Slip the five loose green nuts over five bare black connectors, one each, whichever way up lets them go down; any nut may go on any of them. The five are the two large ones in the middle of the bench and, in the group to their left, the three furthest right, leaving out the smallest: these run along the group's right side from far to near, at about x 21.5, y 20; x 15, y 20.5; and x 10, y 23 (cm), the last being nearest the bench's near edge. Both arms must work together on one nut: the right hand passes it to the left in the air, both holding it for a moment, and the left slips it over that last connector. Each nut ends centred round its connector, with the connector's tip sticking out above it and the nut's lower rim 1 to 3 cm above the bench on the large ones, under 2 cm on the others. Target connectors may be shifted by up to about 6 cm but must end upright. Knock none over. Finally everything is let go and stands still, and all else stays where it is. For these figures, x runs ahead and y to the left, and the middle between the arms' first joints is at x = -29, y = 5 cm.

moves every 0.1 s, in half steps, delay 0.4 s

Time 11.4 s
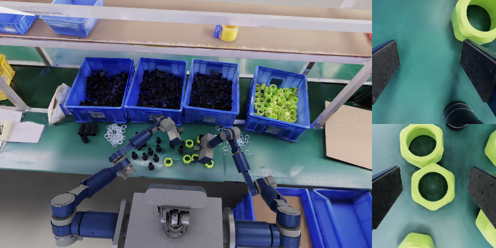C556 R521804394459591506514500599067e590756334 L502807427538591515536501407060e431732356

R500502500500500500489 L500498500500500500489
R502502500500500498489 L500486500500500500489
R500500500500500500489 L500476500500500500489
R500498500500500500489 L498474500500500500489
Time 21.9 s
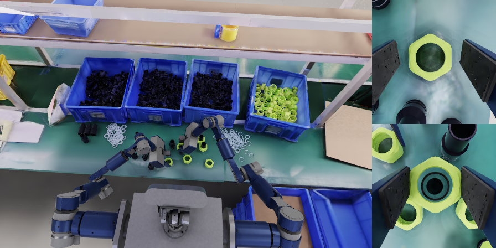C556 R500792405459591506513500599047e571740344 L484804387541591503505501400061e403760341

R502508500 L500504500500500500489
R500508500 L500502500500500500489
R500506500 L500500500500500500489
L500498500500500500489
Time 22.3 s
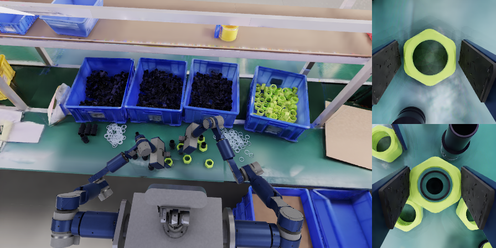C556 R500794405459591506513500599047e571740343 L484807387541591503505501400057e402761340

L498486500500500500489
L498476502500500500495
L498472504500500500495
L494474508500500500495
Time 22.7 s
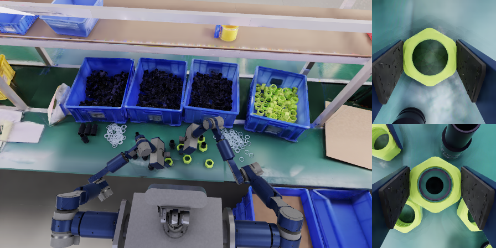C556 R500795405459591506513500599047e572741343 L484807387541591503505501400047e402761340

L491476512500500500505
L491476514
L491476514
L491476514
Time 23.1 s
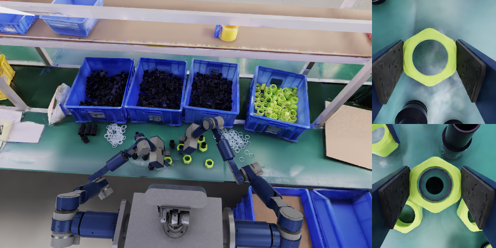C556 R500795405459591506513500599047e572741343 L483803388541591503505501400048e402759342

L489476515
L491480512
L491486514
L487486517
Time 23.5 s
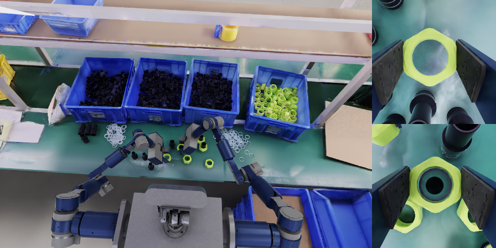C556 R500795405459591506513500599047e572741343 L481798390541591503505501400048e402756344

L485486519
L485486521
L485486521
L485484521
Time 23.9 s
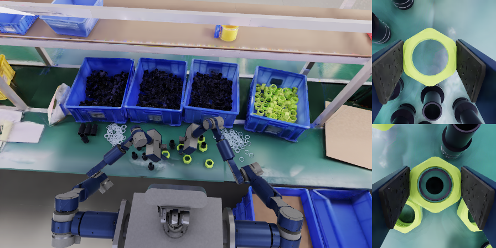C556 R500795405459591506513500599047e572741343 L479794394541591503505501400048e401754347

L485484521
L491490512
L491492512
L487490517500502500500
